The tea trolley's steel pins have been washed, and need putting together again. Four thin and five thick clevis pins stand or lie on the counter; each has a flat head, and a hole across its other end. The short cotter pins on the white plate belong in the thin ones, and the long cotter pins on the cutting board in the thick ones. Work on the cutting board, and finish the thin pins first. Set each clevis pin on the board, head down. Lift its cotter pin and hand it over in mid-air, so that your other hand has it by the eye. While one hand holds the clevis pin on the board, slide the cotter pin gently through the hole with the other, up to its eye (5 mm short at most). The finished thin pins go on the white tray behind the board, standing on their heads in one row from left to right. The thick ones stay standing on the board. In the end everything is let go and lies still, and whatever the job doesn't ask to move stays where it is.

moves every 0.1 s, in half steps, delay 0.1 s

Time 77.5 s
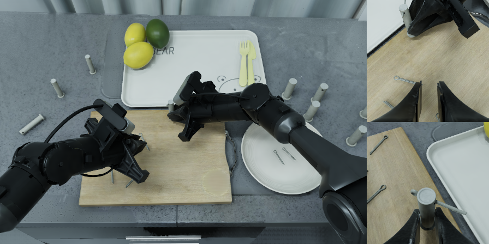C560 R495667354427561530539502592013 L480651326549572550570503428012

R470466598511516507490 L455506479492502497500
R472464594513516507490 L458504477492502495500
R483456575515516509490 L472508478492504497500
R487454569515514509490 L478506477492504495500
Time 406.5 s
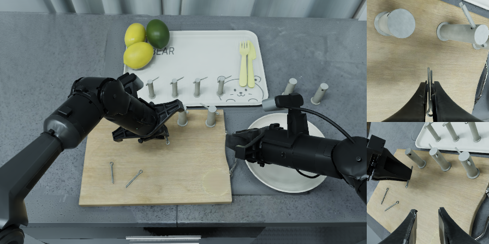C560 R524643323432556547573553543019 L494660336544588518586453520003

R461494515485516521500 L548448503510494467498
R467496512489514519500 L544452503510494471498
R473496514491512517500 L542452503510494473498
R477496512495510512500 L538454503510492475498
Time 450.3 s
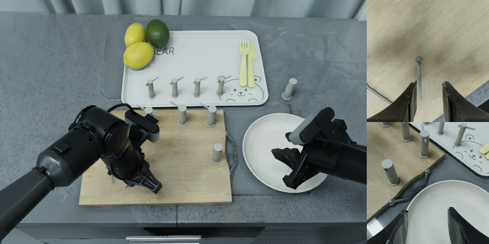C560 R549646320450568554570495571037 L477667314510599506577497436021

R491512493493498509500 L476504494501502512500
R491512493493498509500 L476504496501502512500
R489512493493498509500 L476502496501504512500
R489512493493500509500 L476502496503504512500
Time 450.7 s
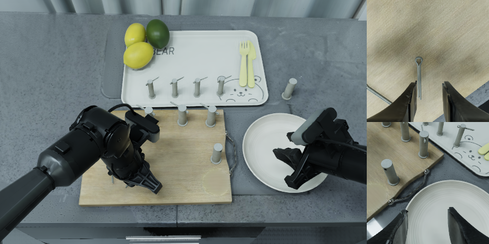C560 R549646320450567554570495571037 L477668314509599506577497436021

R492510495492500507500 L480502495503502510500
R494508496494500504500 L486500497500502506500
R496506498 L494496498
R498506500 L496496498
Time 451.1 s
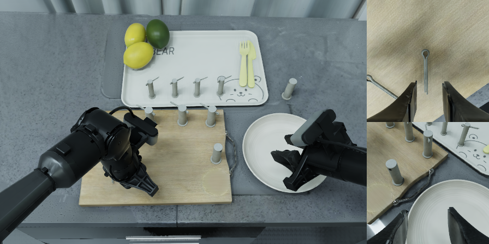C560 R548646319448567553570498572037 L474668313504600506576500435021

R500504500 L498496500
hold
hold
hold
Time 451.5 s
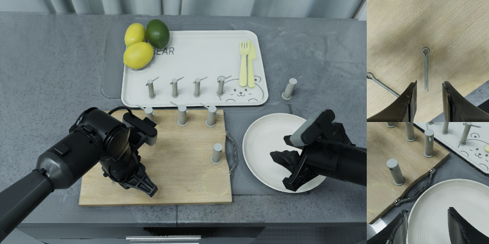C560 R548647319447567552570499572037 L474668313504600506576501435021

hold
L500506502500500502492
L500512504498500502492
L500516506496502502500
L500522506494502504500
L501524508494502504500
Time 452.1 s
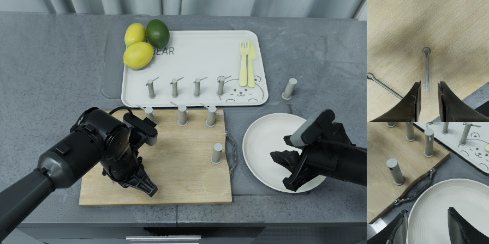C560 R548647319447567552570499572037 L474669313503600505576501435013

L501522508494502504500
L501518508
L503516508
L503514508
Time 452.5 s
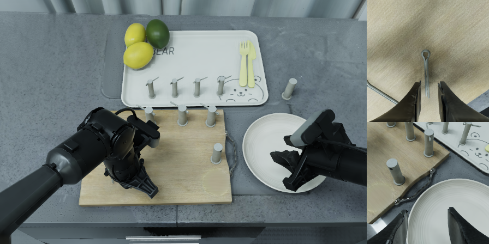C560 R548647319447567552570499572037 L474672313501600502575501433013

L501516508
L500518506
L500518506
L500518506
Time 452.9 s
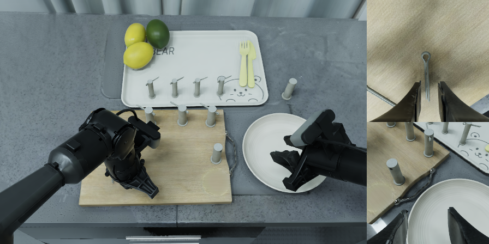C560 R548647319447567552570499572037 L474673314501600502575501433013

L500516504
L500514504
L500510504
L500508504
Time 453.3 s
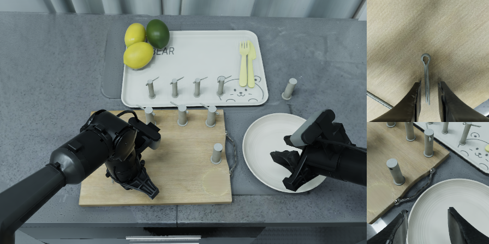C560 R548647319447567552570499572037 L474674314501600502575501433013

L500508504
L500508504
L498508504
L498504502
L500500500
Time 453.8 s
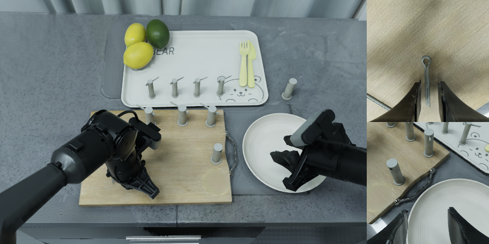C560 R548647319447568552570499572037 L474674314501600502575501433013

hold
L500498500
L500496500
L500494498
L500496498
L500496500500500500487
L500494500500500500487
L502496500
L502496502
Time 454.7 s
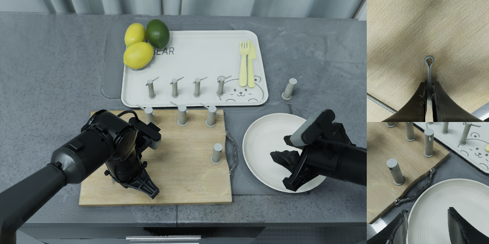C560 R548647319447568552570499572037 L474674314501600502575501433003

L502496500
R488488505494500506482 L508480505504506496498
R477474510487502513482 L517466511507512491498
R467468514481502517489 L527464514513524487498
R463468512479502519500 L535466514515534483498
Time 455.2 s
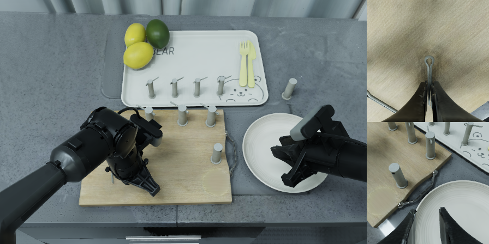C560 R547645320445568549570505571020 L475672316503600504572501431003

R461476511479502519500 L541472511517540481498
R460480509479500517500 L545472513519542479498
R458480509479500517500 L545472515521542479498
R456480507477500520500 L545474515523542478498
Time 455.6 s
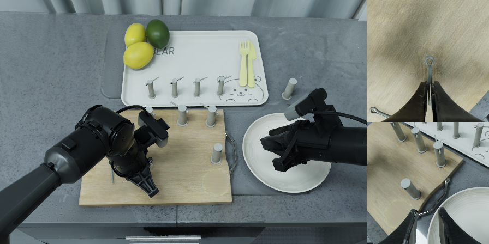C560 R541643323440568542571521568019 L479669317511599509556501417003

R452480505477500520500 L545474515525542478498
R452480503477500520500 L545474513525542480498
R450482501477500518500 L545474513525540480498
R450482499477498518500 L545472511527540482498
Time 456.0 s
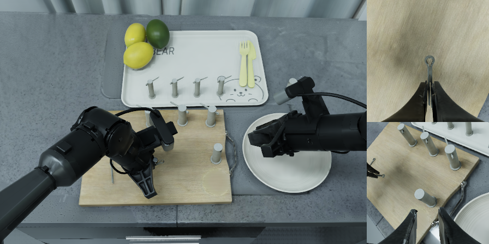C560 R535642324434568533569537562019 L485666319522596515535506407003

R448484497477498518500 L545470511529540482498
R448484495477496518500 L545468513531538482498
R447486491475496516500 L545466513531538482498
R445486488475496516500 L545464513533538482498
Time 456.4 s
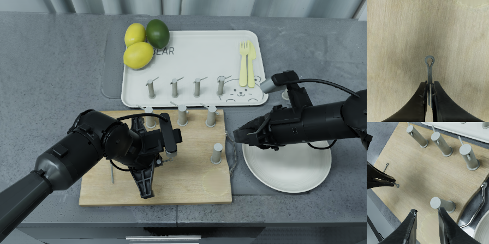C560 R528642326430567524567551554019 L489664321532593520514517402003

R447488483477494514500 L545462513535536484498
R449488481481494511500 L545460513535536484498
R457488481485494511500 L543458515537534484498
R461488481487494509500 L541458515537534484498
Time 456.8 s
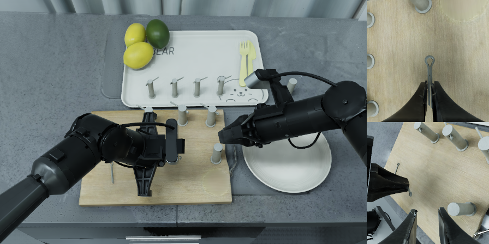C560 R521644325427566514564561546019 L494660322540588526493531405003

R464486478491492509500 L539456517539532485498
R468486478492492507500 L539454517541530485497
R472484478494492506500 L535452518541528485497
R477484479496492506500 L533452516539524487497
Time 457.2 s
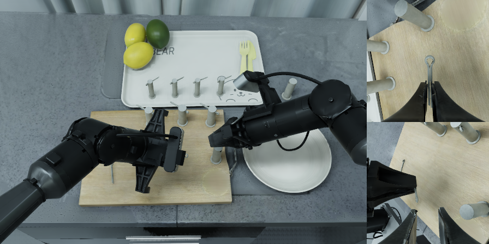C560 R517646324425566508563566542019 L498657324549582531475547415003

R481482481498492506500 L529456516533516488497
R483480481500492506500 L525458514529512488497
R483480481502494506500 L523460515527510486497
R483480479502494506500 L523460515527510486497
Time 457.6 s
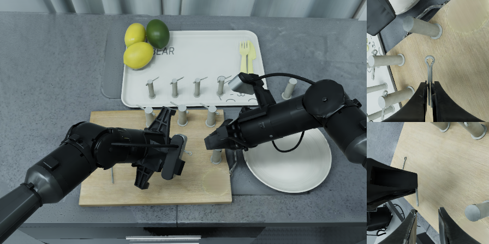C560 R515647323425566505562567541019 L500654325553577536465559427003

R485482479502494506500 L521458515527508488497
R485484481500494506500 L519458517525508488497
R487484483502494504500 L517462515519504489497
R489484483502494504500 L515466513513500487497
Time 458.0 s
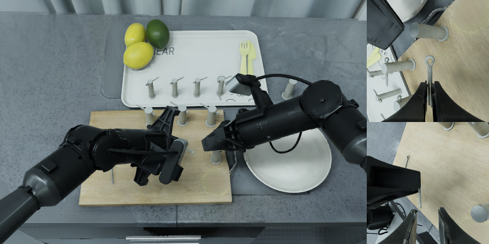C560 R514646322424565504561568541019 L501652325557573538458565437003

R491482485502496504500 L513468513509494485497
R493482484502496504500 L513470513509492485497
R493482486502496504500 L511470513509492485497
R493482486502496504500 L511470511507492486497
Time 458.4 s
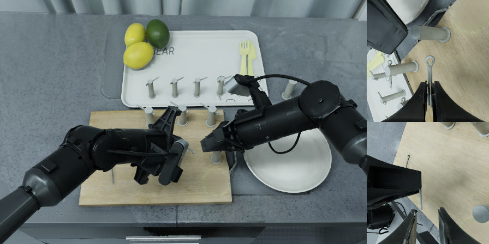C560 R513647322424565504561568541019 L502652326558572539458567439003

R495484486502496504500 L509476507505494490497
R495484488502496504500 L506486504502496494497
R497488490 L504492504
R500494494 L502494502
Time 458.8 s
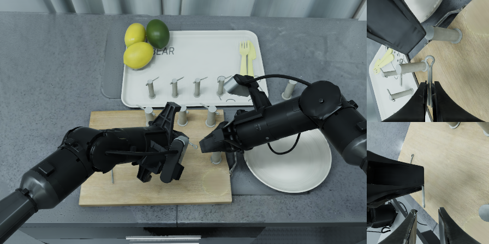C560 R513645321423564503559569542019 L503649327560568542462570440003

L502496502
L502496502
L502496502
hold
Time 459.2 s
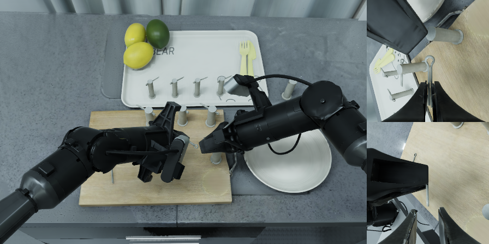C560 R512644320423564503558569543019 L503649327560568543463570439003

hold
hold
hold
hold
hold
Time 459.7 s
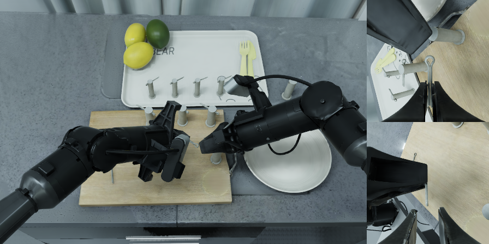C560 R513645320423564503558569543019 L503648327560568543464571439003

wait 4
R494504500502500502500
R490508501502498502500
R488508501
R486508503
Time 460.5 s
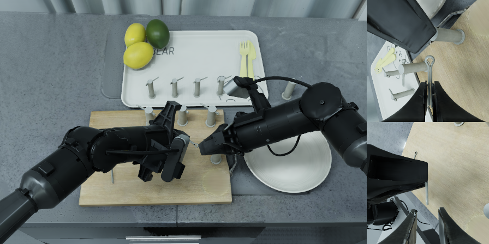C560 R512645319423563502557569544019 L503648327560568543463571440003

R484512503
R484514505
R484514507
R488514507
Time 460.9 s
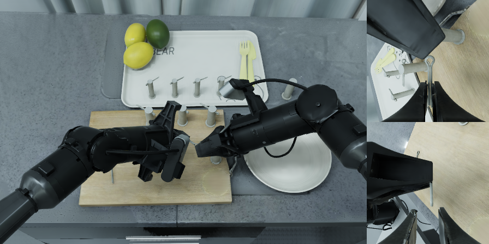C560 R510645319422563501557569545019 L503648327560568543463571440003

R492512507
R494510506
R494510506
R494510506
R494508506
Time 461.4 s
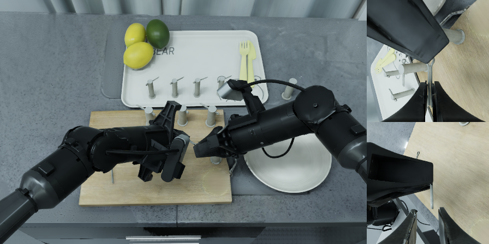C560 R510646319422563502557569545019 L503648327560568543463571440003

R496506504
R498504504
hold
hold
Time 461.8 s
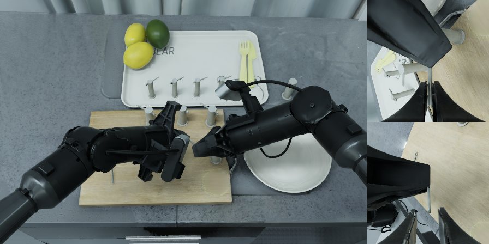C560 R509647319423563502557569544019 L503648327560568543463571440003

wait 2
R498498502
R498498502
R498498502
R498496504
R498496502
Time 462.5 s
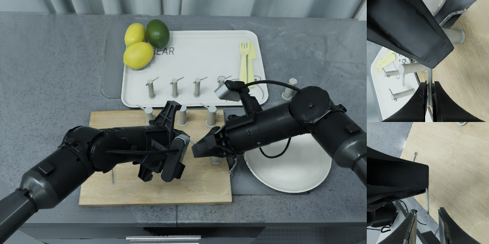C560 R509648319423563501557569544019 L503648327560568543463571440003

R500496502
hold
hold
R498498504
R498498506
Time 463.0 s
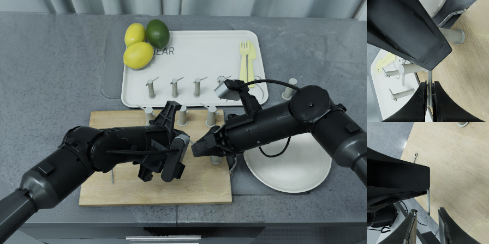C560 R509647320422563502557569544019 L503648327560568543463571440003

R498500504
hold
hold
hold
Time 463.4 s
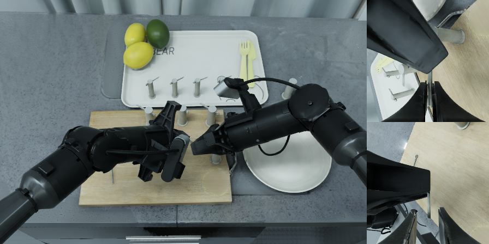C560 R509647320422563502557569544019 L503648327560568543463571440003

R502504498
R502504496
R502504496
R502504496
R502504496
R502504496
R502504496
R502502496
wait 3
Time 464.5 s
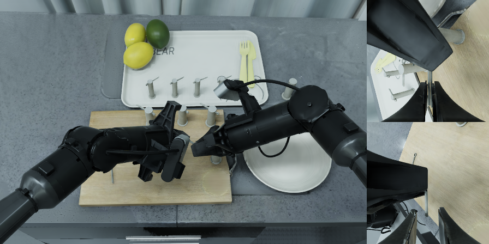C560 R509648320423563501557569544019 L503648327560568543463571439003

hold
hold
hold
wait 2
R500500500500500502481
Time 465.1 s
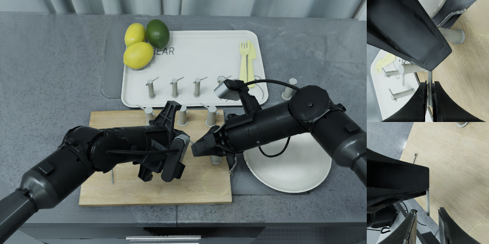C560 R509647320423563502557569544019 L503648327560568543463571439003

R500500500500500502481
R500500502500500500493
hold
hold
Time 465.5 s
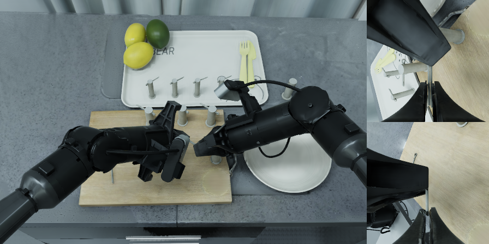C560 R509648320422563502557569544003 L503648327560568543463571440003

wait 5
L500500500500500498514
L500500500500500498511
L500500500500500500508
hold
R500504500
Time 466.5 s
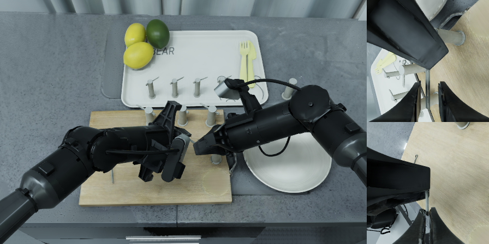C560 R509647320422563502557569545003 L504648327560568543464571439014

hold
L485486491
L473470482498500498500
L477480479486496493500
L489498481473492488500
R517514479503502486498 L503514486465490484518
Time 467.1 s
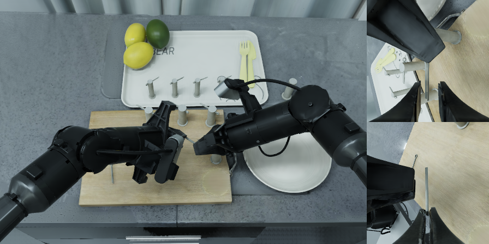C560 R509647320422563502557569544003 L501646325561568541465569437014

R533524460508506471498 L511522487461488483518
R547532449513510461498 L515528491459486483509
R555534448519512459498 L517530491459486481500
R557536458523512460498 L519526491459486479500
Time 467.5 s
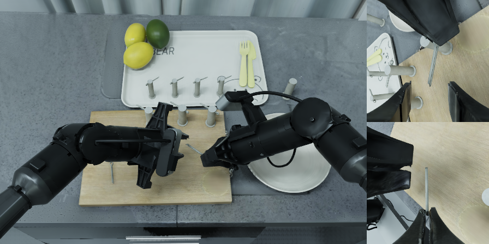C560 R513650314432573507567558545003 L502649323564570532475559423031

R562536470529514460498 L519526491457488479500
R563532482534514464498 L521526489457488479500
R563528490540514465498 L521526489457488479500
R558522500544510471498 L523522490456488477500
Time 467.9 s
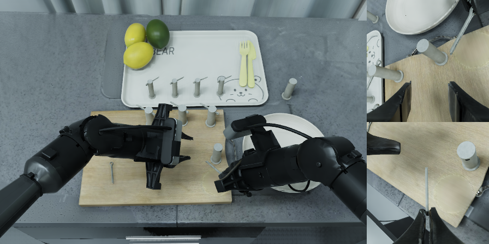C560 R522655307449583520579537548003 L505653324569568525487545412031

R555516508548508475498 L523520490456488475500
R545510519553504478498 L523520490456488475500
R536506524555502482498 L523516488456488475500
R522504529551498489498 L523516490458490475500
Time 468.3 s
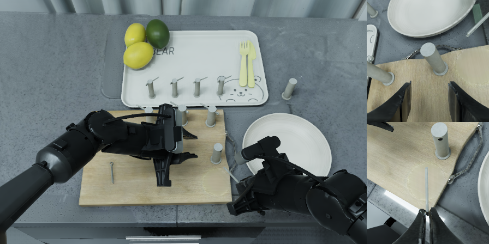C560 R530658304460583539584517551003 L508657326574565520501529404031

R508504532548494493498 L523514488460492475500
R500498530536492496498 L517506483471496480500
R494498530530492496498 L515502481477500483500
R490498529524492496498 L515498479481502485500
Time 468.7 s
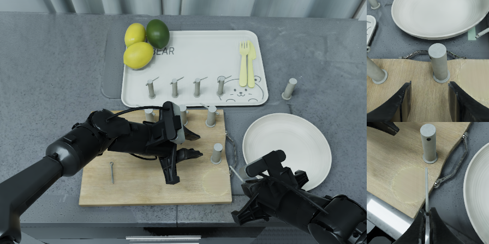C560 R533661305462577552585506553003 L510661328578561518512514402031

R488502529522492499498 L515500481481502485500
R486506529520494499498 L515500481483504485500
R486508529518494497498 L515502479485504487500
R488506525516494497498 L513498477487506489500
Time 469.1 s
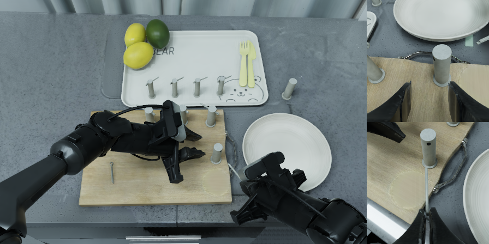C560 R532662307462574555584504554003 L512662329579559517516507402031

R487500523514492497498 L510492475489508491500
R489498519514492497498 L510490475491508491500
R489496519514492497498 L510488475493508490500
R491496519514492497498 L508486475493510492500
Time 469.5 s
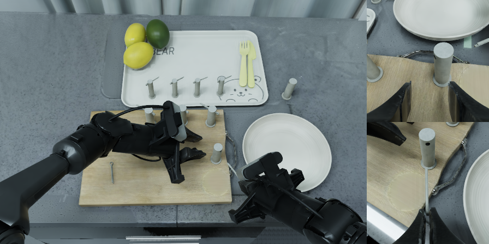C560 R532663308462574556584503553003 L512664329579559517517505402031

R491496519514492497498 L508488475493510492500
R493496516512494495498 L508488475493510492500
R497496512510496497498 L507490482496508494500
R498496506 L503492488498504496500
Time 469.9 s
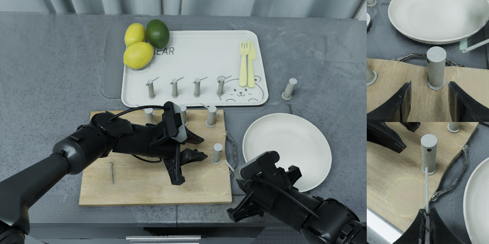C560 R531663309461572558583500556003 L513663327581557513514503401031

R496496502 L500496494
L500496498
L500496500
L500496500
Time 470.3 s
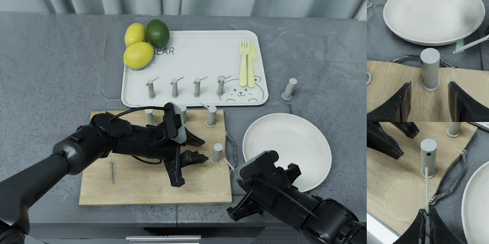C560 R531662310461571559583499556003 L513663326582556512513501401031

L500496500
hold
hold
hold
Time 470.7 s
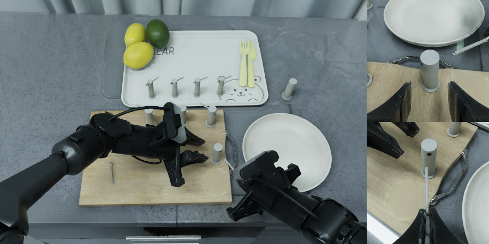C560 R531662310461571559583499556003 L513662326582556512513502401031

hold
R500500504 L512514501
R499498508 L522524503
R499498508 L522528505
R499496510502498502498 L524532506
R499492512 L522530505
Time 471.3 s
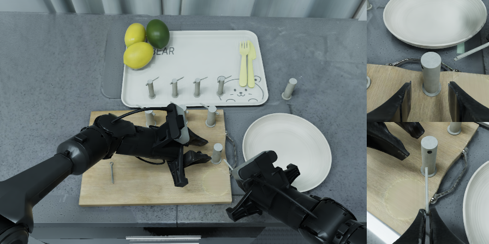C560 R531663310461572558582499557003 L515664326582555512514502401031

R497490512 L522528505
R497492512 L520524505
R497490512 L518520503
R497488514504500502498 L518516503
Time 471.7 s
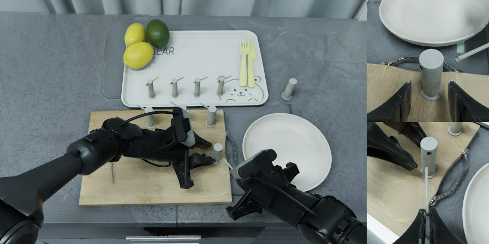C560 R530664311461572558582499557003 L518668327582556512514501401031

R497488514 L518516503
R497488514504498504498 L520516503
R497488512 L516512501
R497486510 L512506501
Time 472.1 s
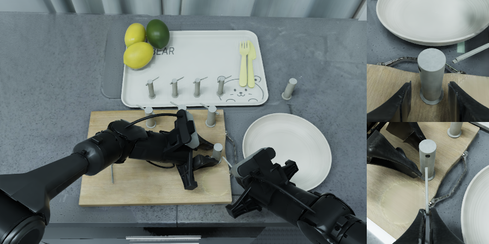C560 R530664312460571558581498558003 L520670327582556512514501401031

R499486508 L508502501
R499488508 L508502501
R499488508 L506502500
R498490506 L506502500
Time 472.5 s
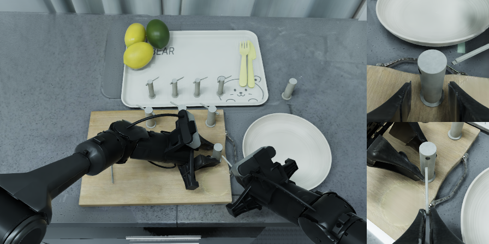C560 R530663313459571558581498559003 L520670327582556513515501401031

R498492504 L506502500
R500496502 L504502500
hold
hold
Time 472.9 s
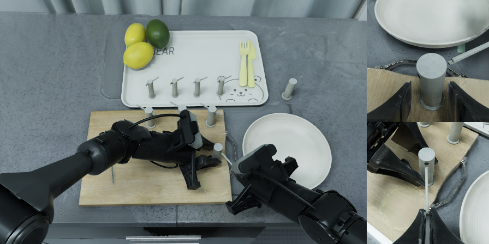C560 R530662313459570559581499558003 L521671327582556512514501401031

hold
L500500500500502500469
L500500500500500500469
L500500500500500500482
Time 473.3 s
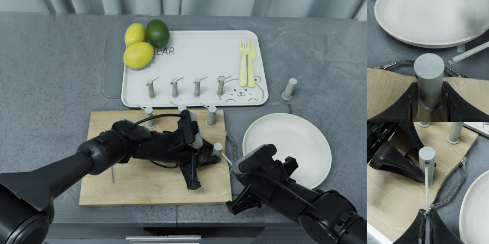C560 R530662313459570559581499558003 L521671327582556512514502401018

L498500498500500500482
L498500498500500500482
L498504498
L498506500
L498506500
L498506498
